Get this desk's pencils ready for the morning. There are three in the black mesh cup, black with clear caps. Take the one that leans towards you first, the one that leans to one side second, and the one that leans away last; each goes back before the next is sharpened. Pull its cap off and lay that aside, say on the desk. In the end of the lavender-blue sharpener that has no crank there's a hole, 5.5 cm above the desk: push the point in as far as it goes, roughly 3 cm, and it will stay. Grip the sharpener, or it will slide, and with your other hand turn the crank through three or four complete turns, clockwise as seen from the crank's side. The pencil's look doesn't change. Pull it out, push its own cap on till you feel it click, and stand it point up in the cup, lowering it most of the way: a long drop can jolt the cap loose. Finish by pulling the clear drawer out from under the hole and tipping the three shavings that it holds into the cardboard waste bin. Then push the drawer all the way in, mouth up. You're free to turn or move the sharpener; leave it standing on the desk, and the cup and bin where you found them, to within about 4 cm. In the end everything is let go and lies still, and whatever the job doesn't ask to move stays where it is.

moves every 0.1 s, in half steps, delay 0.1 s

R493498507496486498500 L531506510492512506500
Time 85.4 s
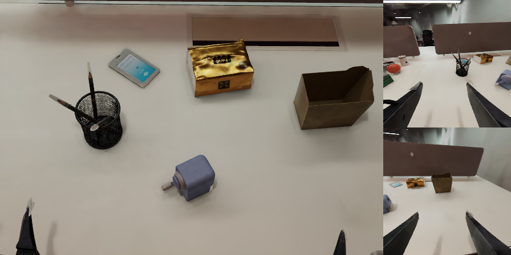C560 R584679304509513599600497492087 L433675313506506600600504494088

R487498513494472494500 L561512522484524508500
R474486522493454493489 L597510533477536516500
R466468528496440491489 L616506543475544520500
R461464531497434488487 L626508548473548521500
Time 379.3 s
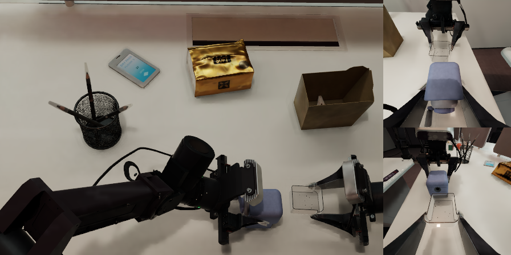C560 R567704327406535502503503600055 L543705324588548498499498400057

R486542493502492503490
R494522502
R498510504
R499510503
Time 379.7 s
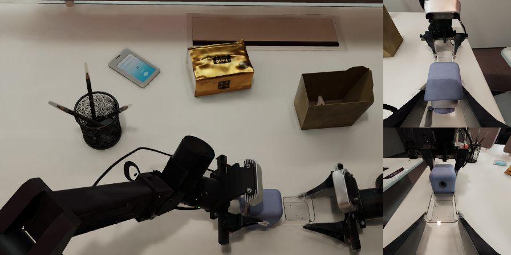C560 R564710325405532496497504600055 L543705324588548498499498400057

R499510503
R499510503
R499510503
R499510503
R499510503
R499510503
R499508503
R499508503
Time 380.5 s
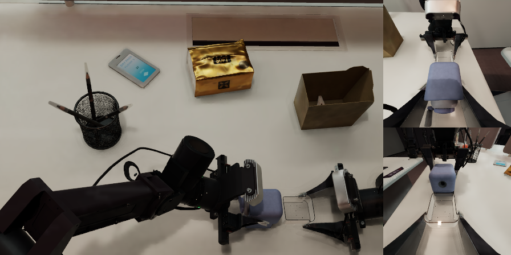C560 R564710325405532497497503600055 L543705324588548498499498400057

R499508503
R498506501
R498506501
R500506500
R498506501
R498506501
R498506501
R498506501
R496512498
R493516497498502501490
R489516498
R486516497
R481514496
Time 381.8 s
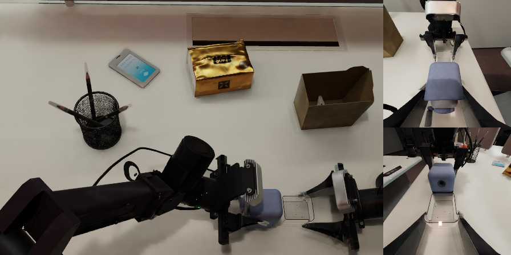C560 R564710326406533498499501600055 L543705324588548498499498400057

R475514495
R500500500500500500490
R500500500
R501500494
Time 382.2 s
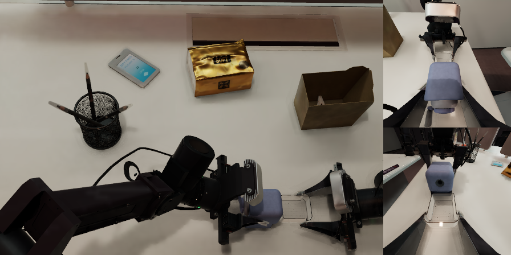C560 R564711326406533499499499600056 L543705324588548498499498400057

R510500493
R511500495
R507502493
R507502493
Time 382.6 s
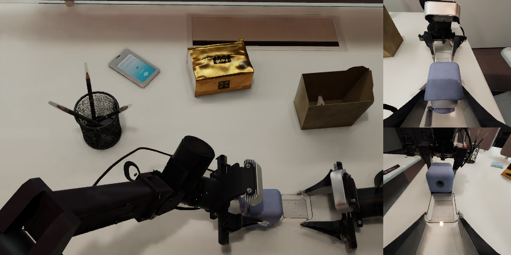C560 R564710326406533499498499600056 L543705324588548498499498400057

R507504493
R510502491494500494490
R514498488492500488490
R515496487490502485490
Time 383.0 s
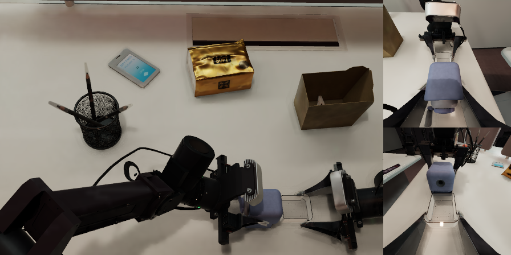C560 R564711326406534498498499600056 L543705324588548498499498400057

R517486489490502482490
R512482492494500487490
R508484494496498491490
R505484497
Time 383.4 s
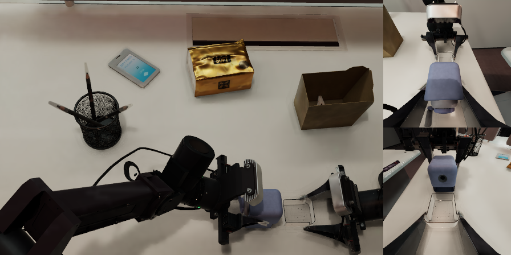C560 R565712325408540498499503600056 L543705324588548498499498400057

R505484497
R507484496
R507484496
R505484497
R505484497
R507484496
R507484496
R505484497
R505484497
R507484496
R507484496498498497514
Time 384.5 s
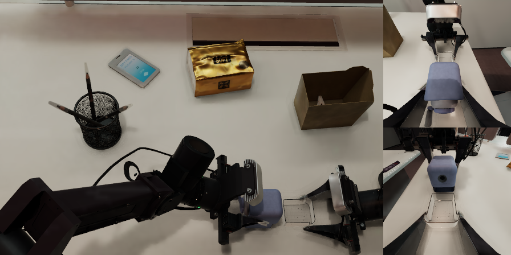C560 R565712325408540498499503600056 L543705324588548498499498400057

R505484497498498497513
R505484497498500497509
R504482495
R505482497
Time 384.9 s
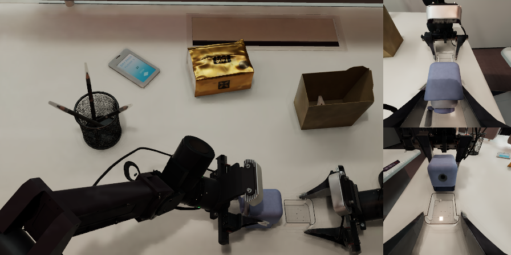C560 R566712324409541497499504600067 L543705324588548498499498400057

R504480499
R504480499
R504480499
R509480499499498496500
R513478498501498494500
R513480498503498493500
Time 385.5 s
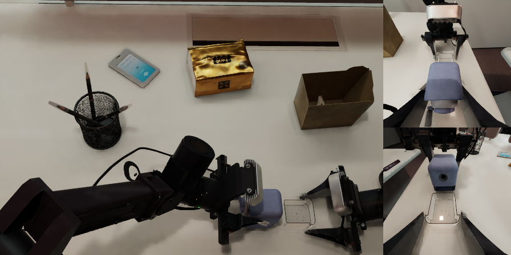C560 R566712324409542497498504600067 L543705324588548498499498400057

R513482498503498493500
R509484499
R506486498
R505486497
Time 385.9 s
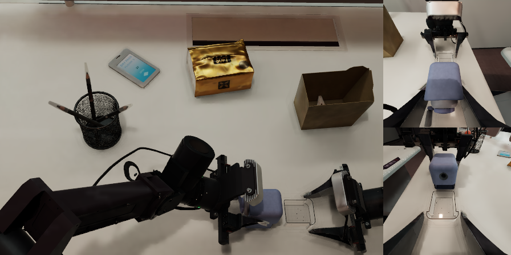C560 R568711324410544497498502600067 L543705324588548498499498400057

R503486498
R503490498
R502492499
R502492499
R502492499
R502492499
R501492497
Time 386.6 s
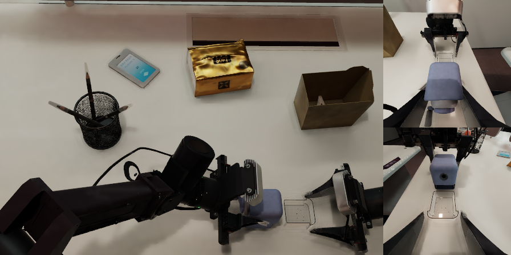C560 R568711324411545497498502600067 L543705324588548498499498400057

R501492497
R502496499
hold
hold
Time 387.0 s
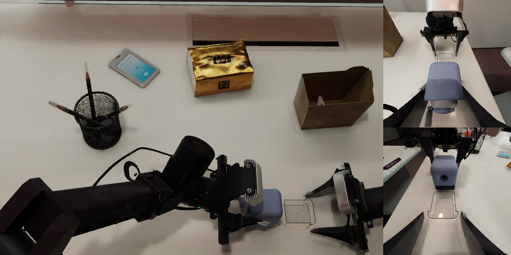C560 R568710324411545497498502600067 L543705324588548498499498400057

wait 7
R498504501
R497508502499500503500
R495512503
R493516504501502504500
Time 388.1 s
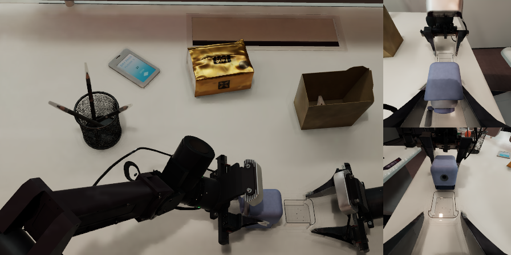C560 R568710324411545497497502600067 L543705324588548498499498400057

R493512504
R495506503
R497504502
R497502502
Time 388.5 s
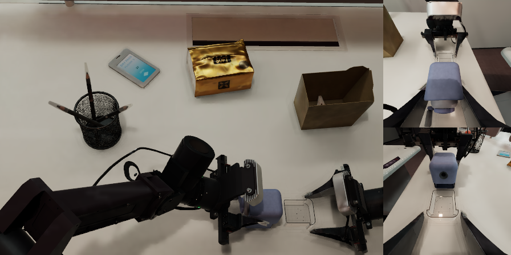C560 R568712324410544497498502600067 L543705324588548498499498400057

R497502502
R495502503
R495502503
R497502502
R497502502
R497502502
R497502502
R497502502
R497504502
R498504501
hold
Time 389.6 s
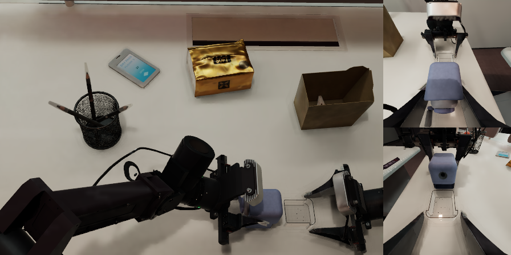C560 R568712325410543498499502600067 L543705324588548498499498400057

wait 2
R496504501
R493506500
R493504500
hold
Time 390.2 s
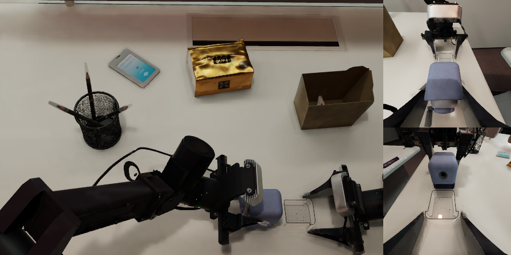C560 R567713325410543498498501600067 L543705324588548498499498400057

R500500500500500500478
R500500500500500500478
R500500500500500500487
R500500500500500500491
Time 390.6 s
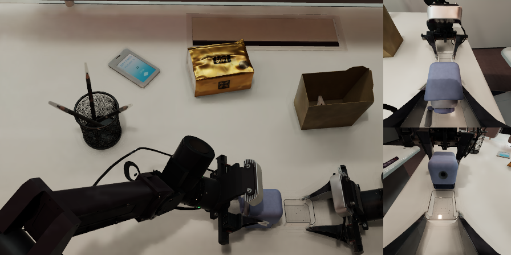C560 R567713325410543498498501600055 L543705324588548498499498400057

R500500500500500500491
R500500500500500500491
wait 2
R496496501
R493492500
R493492500
R498494501
R499494503
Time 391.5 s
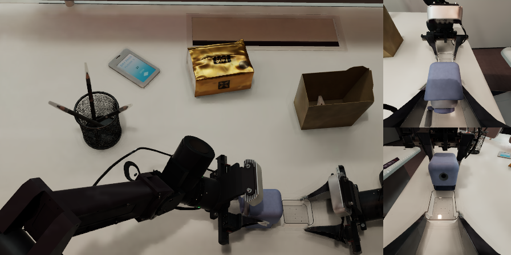C560 R566713324410543497498502600055 L543705324588548498499498400057

R499494503
R501494502
R501494502
R501494502
R499494503
R499494503
R501496502
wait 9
R491500501498500501490
R485500503498500504490
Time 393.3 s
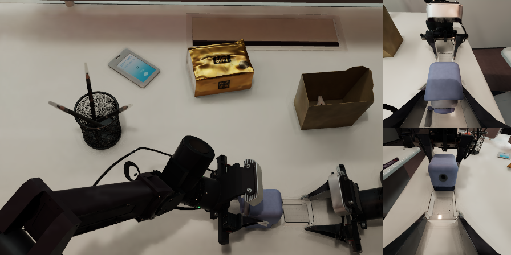C560 R566712325410543498498502600055 L543705324588548498499498400057

R485500503
R487502502
R486502500
R488502501
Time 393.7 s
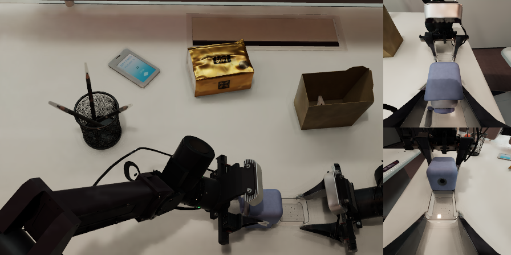C560 R563712325409542497498503600055 L543705324588548498499498400057

R491498501
R494496502
R497496502
R497496502
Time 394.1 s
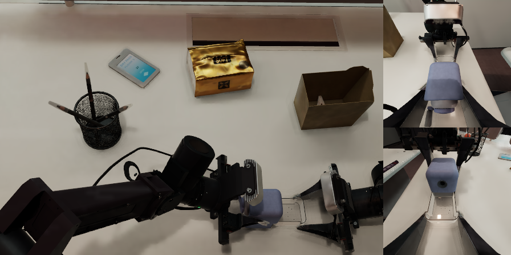C560 R562711325409542497498502600055 L543705324588548498499498400057

hold
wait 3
R493498500
R490496500
R487496502
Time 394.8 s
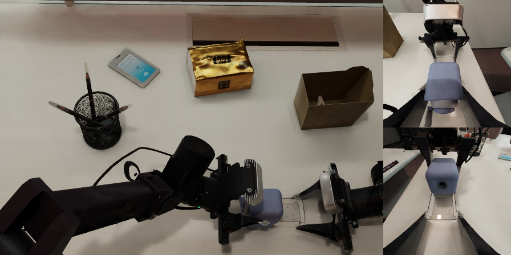C560 R561711325409542497498502600055 L543704324588548498499498400057

R487498502
R484498501
R482500502
R488498503
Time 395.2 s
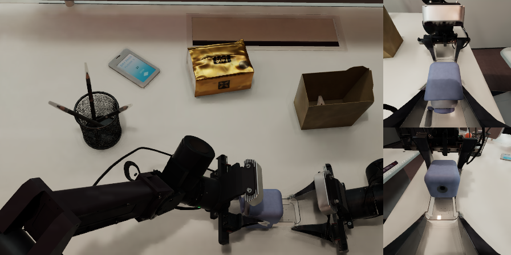C560 R559711324410543496497503600055 L543705324588548498498498400057

R495498503
hold
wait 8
R487500502
R475500502499500498490
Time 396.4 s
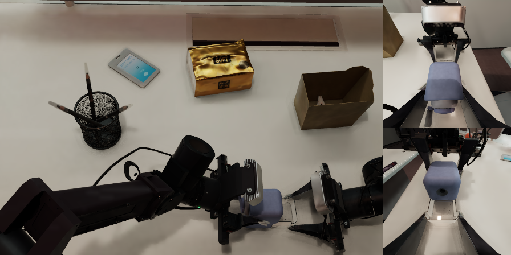C560 R557711325409542497498502600055 L543705324588548498499498400057

R468500502
R467500501
R471502500
R475502502
